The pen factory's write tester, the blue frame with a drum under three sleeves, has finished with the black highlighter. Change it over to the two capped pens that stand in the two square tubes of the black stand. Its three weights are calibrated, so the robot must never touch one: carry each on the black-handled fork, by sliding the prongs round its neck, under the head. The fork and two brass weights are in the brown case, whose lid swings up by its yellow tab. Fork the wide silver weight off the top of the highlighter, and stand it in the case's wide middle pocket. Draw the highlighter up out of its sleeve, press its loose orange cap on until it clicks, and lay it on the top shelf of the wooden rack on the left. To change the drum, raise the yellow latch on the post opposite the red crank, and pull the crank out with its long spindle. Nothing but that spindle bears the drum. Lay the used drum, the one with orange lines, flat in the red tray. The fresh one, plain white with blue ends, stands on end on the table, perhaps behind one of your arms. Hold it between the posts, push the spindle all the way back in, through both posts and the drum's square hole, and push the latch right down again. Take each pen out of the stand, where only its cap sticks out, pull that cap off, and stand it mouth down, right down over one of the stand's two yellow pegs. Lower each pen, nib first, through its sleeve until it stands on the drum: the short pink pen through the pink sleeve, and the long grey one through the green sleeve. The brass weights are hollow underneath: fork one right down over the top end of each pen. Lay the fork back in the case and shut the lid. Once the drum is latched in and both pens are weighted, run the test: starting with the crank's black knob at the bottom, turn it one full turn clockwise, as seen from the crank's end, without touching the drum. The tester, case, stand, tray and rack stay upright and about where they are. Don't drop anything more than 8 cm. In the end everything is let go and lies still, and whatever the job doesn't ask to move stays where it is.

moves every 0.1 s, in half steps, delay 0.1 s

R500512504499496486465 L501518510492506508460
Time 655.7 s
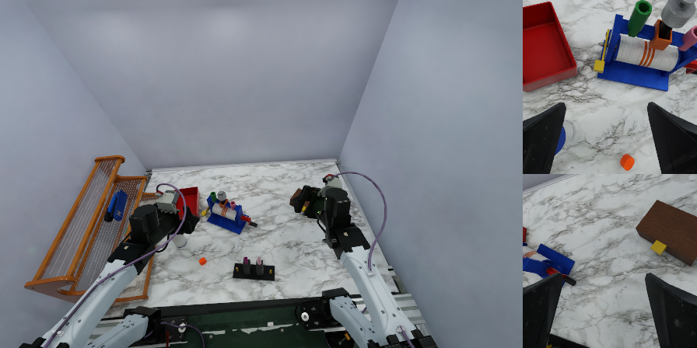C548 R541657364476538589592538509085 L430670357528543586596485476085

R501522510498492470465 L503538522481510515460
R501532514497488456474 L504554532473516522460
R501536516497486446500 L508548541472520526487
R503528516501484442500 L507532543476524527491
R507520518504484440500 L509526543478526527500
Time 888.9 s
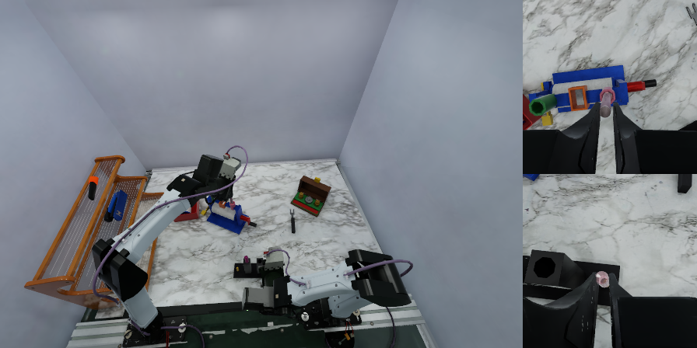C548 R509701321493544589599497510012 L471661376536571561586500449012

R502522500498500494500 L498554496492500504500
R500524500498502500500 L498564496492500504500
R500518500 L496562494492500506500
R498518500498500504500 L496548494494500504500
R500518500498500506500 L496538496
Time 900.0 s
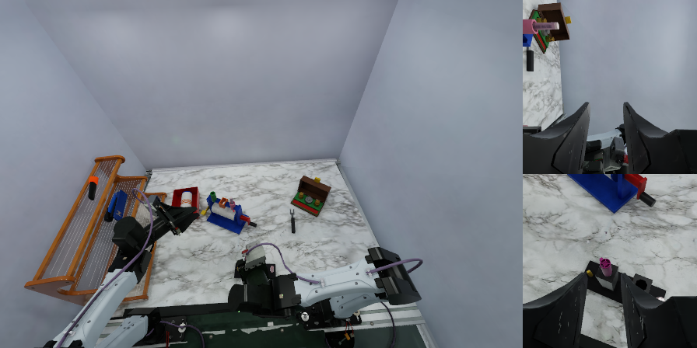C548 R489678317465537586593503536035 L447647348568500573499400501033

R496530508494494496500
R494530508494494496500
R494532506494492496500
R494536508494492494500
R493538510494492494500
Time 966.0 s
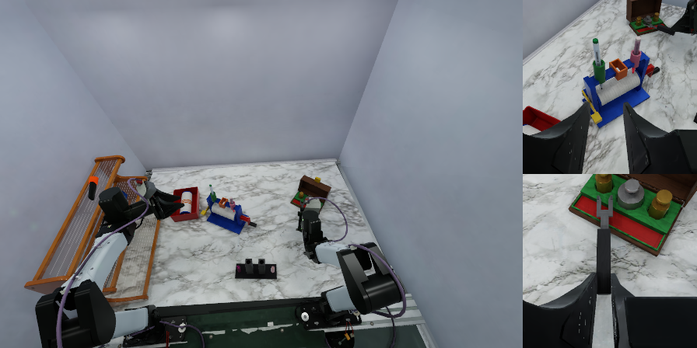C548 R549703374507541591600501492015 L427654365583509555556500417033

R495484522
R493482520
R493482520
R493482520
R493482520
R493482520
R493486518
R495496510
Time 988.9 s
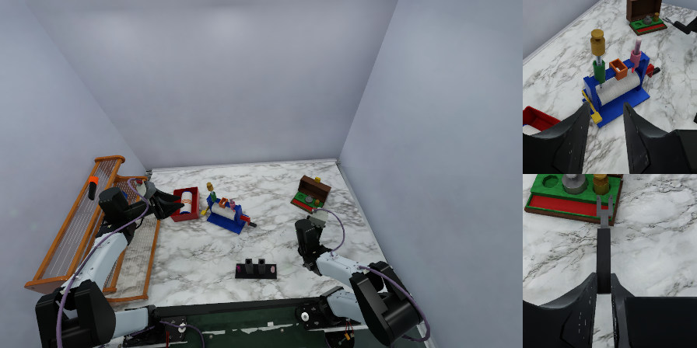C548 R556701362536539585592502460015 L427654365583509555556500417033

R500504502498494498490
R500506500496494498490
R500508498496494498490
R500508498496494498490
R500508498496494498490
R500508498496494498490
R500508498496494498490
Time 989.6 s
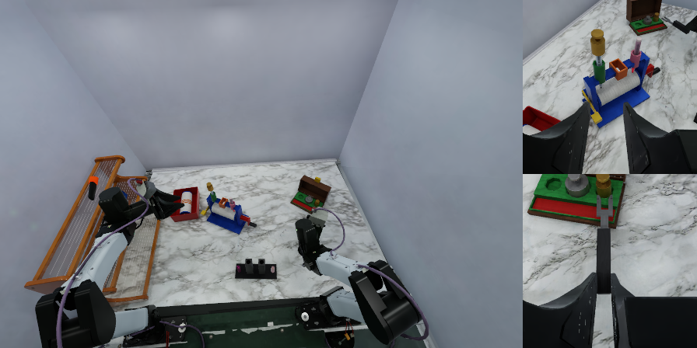C548 R555701363535538586592503461015 L427654365583509555556500417033

R500508498
R500506498
R500504498
hold
hold
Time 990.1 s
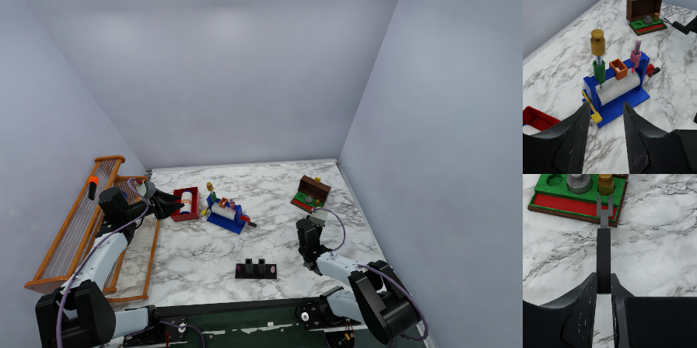C548 R555702363533539586593501463015 L427654365583509555556500417033

hold
R502502502
R504502508498502500490
R503502512498504500490
R503502516
R499494522500504500490
R498484528
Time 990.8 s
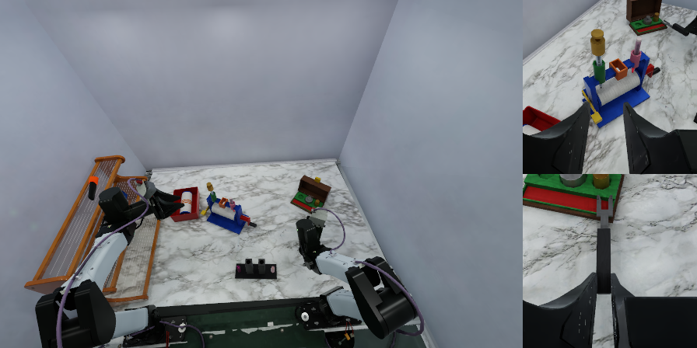C548 R557704362535541584593499462015 L427654365583509555556500417033

R496476534504504502490
R496474536506504502490
R494474532506504502490
R495482522
R495482518
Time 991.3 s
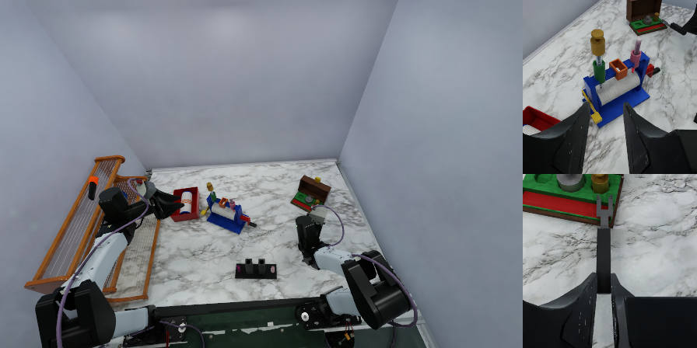C548 R557704365536542583592498461015 L427654365583509555556500417033

R495480516
R495480516
R497480516
R497480516
R497480518506502502490
R495480516
R495480516
R495480516
R495480516
R497480516
R497482516
R497484514
R495484514
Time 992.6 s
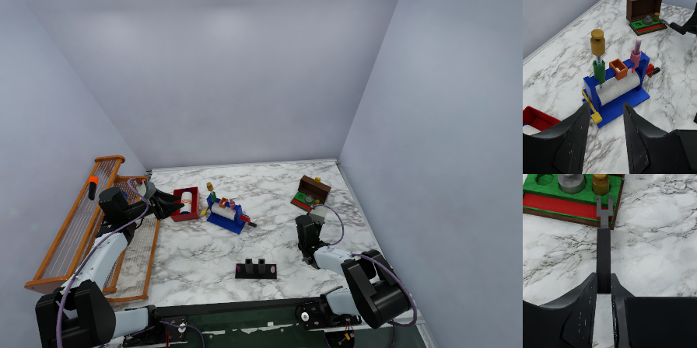C548 R557704365536542583592498461015 L427654365583509555556500417033

R495484514
R495486514
R497486512
R497486512
R497486512
R495486512
R495486512
R497486512
R497486512
R497486512
R497486512
R497486512
R497486512
R495486512
R495486512
R497486512
R497488510
R500490508
R498490508
R498490508
R498490508
R498490508
R500492508
R500492508
R500492506
R500494506
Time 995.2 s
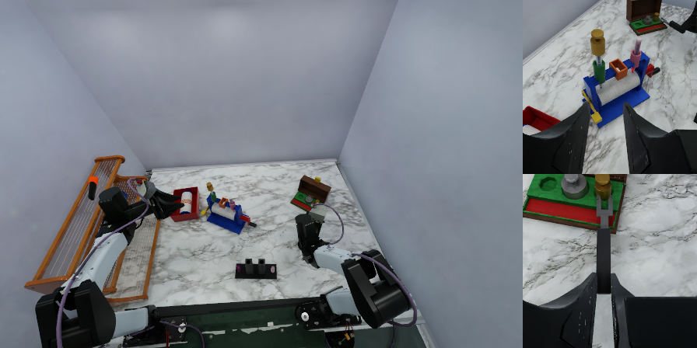C548 R557703366536541584592499461015 L427654365583509555556500417033

R500494504
R500494504
R500494504
R500494504
R500494504
R500496504
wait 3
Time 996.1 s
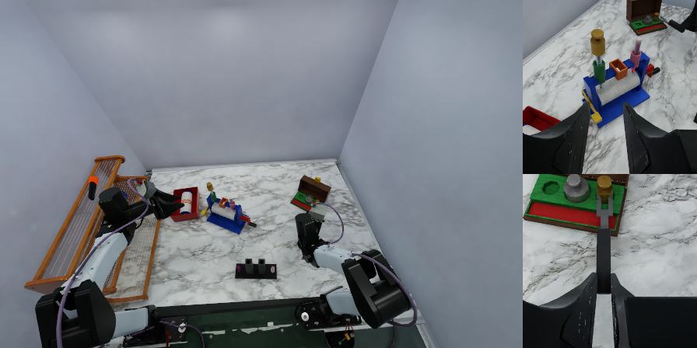C548 R556702367536540584592500461015 L427654365583509555556500417033

hold
R502500502
R502500504
R502498506
R502498506
R502496508
R502498508500502500490
R500500506
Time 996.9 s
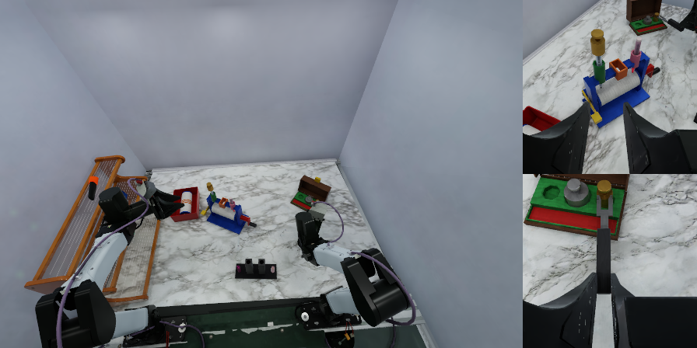C548 R557701369537540584592500460015 L427654365583509555556500417033

hold
hold
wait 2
R502502502
R504504506
R505504510498502500490
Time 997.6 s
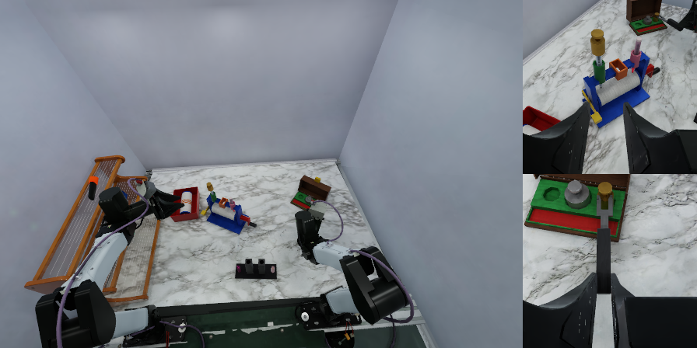C548 R557701369537540584591500460015 L427654365583509555556500417033

R505502512
R503496516500502500490
R501498514
R499500510
R500502506
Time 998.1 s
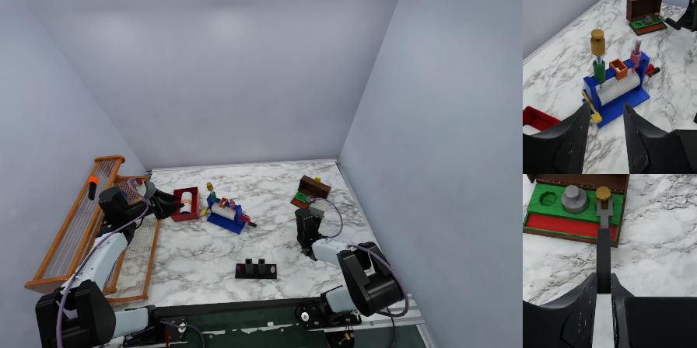C548 R558701372539541583591499458015 L427654365583509555556500417033

R498502502
hold
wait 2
R500498506500500500490
R501498510
R503498516500502500490
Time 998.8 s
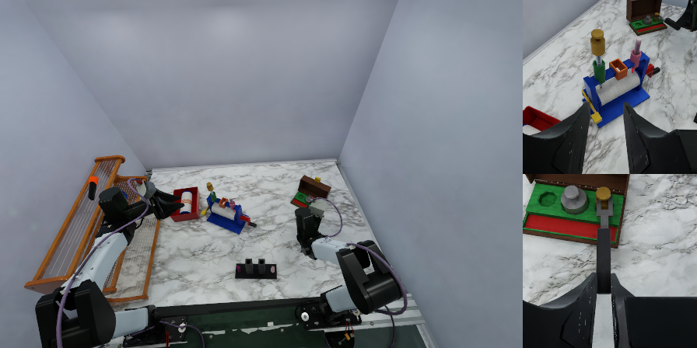C548 R558702372539541582590499457015 L427654365583509555556500417033

R503498516
R503498516500502500490
R503498516
R501498512
R502500506
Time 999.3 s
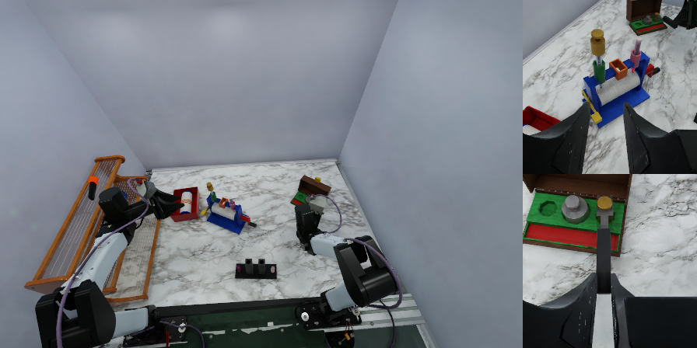C548 R558701375541541582590499456015 L427654365583509555556500417033

R498490504502500502490
R498482504506500502490
R498474504508500502490
R500468502510500503490
R502468498508500502490
